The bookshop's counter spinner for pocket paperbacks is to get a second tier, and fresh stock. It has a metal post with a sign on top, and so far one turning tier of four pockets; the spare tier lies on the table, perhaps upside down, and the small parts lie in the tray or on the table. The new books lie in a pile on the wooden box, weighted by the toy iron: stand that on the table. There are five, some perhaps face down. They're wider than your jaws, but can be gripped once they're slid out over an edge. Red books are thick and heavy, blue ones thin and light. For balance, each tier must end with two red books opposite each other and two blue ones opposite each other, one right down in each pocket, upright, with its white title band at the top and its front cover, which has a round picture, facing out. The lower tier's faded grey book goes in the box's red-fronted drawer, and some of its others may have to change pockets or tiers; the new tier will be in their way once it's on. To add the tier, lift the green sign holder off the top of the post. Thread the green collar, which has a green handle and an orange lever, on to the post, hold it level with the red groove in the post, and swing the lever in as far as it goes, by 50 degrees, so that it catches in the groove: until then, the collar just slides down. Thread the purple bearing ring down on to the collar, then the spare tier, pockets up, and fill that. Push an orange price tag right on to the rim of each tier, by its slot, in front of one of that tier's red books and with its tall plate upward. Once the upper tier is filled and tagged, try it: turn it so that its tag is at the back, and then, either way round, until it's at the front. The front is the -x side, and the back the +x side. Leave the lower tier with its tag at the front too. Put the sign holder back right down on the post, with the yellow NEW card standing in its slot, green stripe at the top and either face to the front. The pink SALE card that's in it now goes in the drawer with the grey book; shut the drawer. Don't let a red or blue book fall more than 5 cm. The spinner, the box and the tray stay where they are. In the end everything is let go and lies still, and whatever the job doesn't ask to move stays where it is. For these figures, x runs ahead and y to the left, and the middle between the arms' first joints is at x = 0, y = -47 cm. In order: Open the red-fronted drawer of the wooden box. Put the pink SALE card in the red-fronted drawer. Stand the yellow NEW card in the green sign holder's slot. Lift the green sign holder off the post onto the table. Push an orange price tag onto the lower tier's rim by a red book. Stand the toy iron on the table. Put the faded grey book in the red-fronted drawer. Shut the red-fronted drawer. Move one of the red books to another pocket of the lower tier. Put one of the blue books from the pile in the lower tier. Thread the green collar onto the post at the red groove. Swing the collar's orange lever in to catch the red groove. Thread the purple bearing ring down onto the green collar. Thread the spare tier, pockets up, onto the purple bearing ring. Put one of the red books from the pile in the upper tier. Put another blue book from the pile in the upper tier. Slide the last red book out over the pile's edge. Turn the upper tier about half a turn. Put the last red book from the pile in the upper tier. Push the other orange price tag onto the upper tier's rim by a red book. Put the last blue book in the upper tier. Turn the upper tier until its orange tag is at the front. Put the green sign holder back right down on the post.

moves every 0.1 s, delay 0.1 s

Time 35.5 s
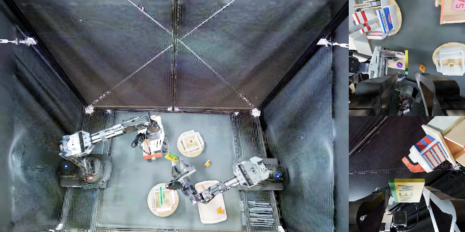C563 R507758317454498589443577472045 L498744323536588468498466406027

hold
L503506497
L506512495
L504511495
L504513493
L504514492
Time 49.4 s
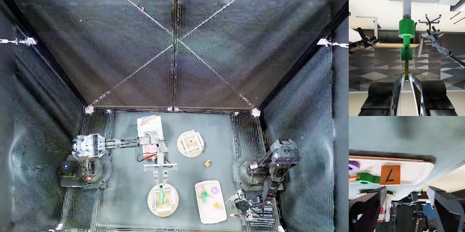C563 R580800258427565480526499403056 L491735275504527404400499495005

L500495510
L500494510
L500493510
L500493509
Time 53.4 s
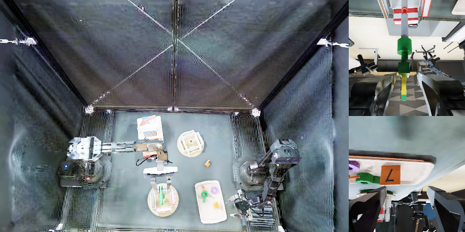C563 R580800258427565480526499403056 L492742272506559419400501494033

L498505493
L497504496
L497503497
L497502499
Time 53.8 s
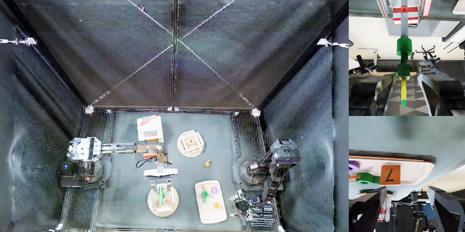C563 R580800258427565480526499403056 L492743270506559419400502494033

L497502500
L497501499500501500467
L497501499500501500467
L498500500500500500481
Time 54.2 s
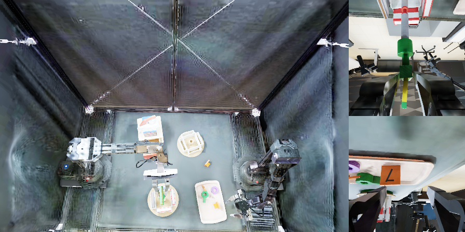C563 R580800258427565480526499403056 L491743270506559419400501494019

L499500500500500500485
L499500500500500500485
L499500500500500500485
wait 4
R495498509500498500500 L500492500
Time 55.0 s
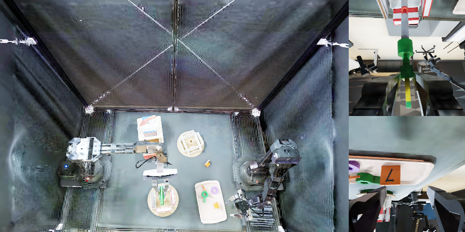C563 R580800258427565480526499403056 L491743270506559419400502494016

R490496517500497500500 L500484501
R483499519500496500500 L500473501
R480504518500495500500 L501464500
R486504511500496500500 L490462498500502498490
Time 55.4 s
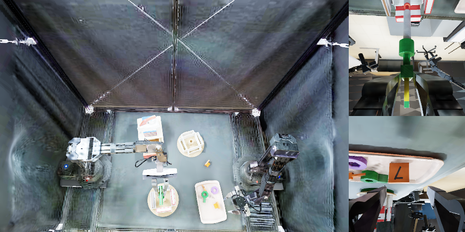C563 R577800263428565476531499405056 L490739270504559419400500494016

R493502505 L479465495500505497490
L480474495500505497490
L478491494500505498490
L473506493500506498490
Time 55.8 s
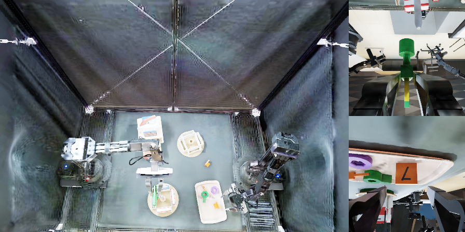C563 R575801265428565474534500406056 L484730269501559419400501500015

L468516493500507499490
L478513494500504500490
L480516495500504500490
L477521495500505500490
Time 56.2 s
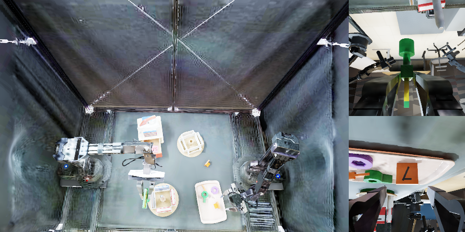C563 R574801265428565474533500406056 L473734267495559419400501507015

L472526494499506500490
L480519496499504500490
L481520496500504500490
L479524495500505500490
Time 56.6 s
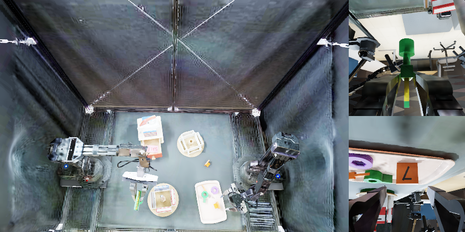C563 R574801265428565474533499406056 L464741265490559420401502514015

L474529494500506501490
L482522495500504501490
L483522496500504501490
L480526496500505500490
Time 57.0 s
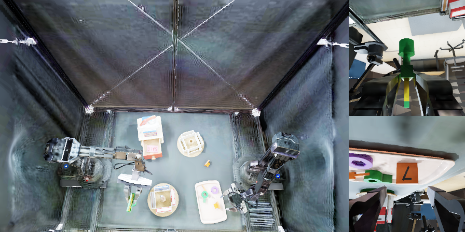C563 R574801265428565474533499406056 L456749263484558420402501520015

L476531494500506501490
L483523495500504501490
L483524496500504501490
L480529496500505500490
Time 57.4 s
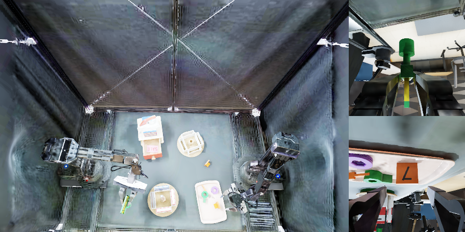C563 R574801265428565474533499406056 L448757262479558421404501527015

L476534495500506501490
L484525496500504501490
L484525496500505502490
L482530496500506501490
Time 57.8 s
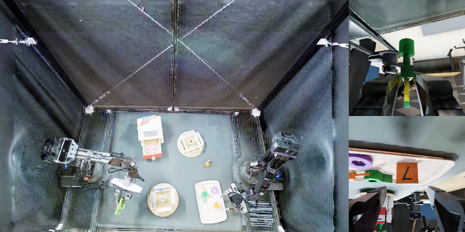C563 R574801265428565474533499406056 L440766260474558423406502533015

L478536495500506502490
L484528497501504503490
L485529497500504503490
L484534497500505502490
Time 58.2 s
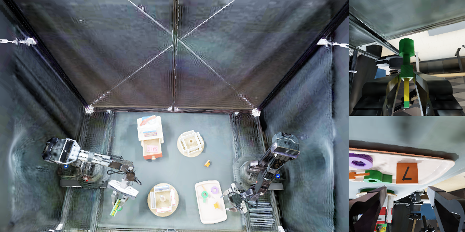C563 R574801265428565474533499406056 L434775259469558425408502540015

L482538496500506503490
L486529497501504503490
L490526498501503503490
L492525499500503502490
